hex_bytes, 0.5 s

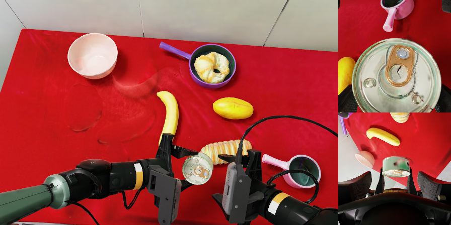R 112 637 94, -55 69 47, -12 49 -86, 83. L 48 681 123, 82 54 19, -12 49 -86, 66. Camera 863, 0 93 36, 100 0 0

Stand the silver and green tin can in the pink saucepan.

7FF7FE8A98238027E42758057FF800800800800659
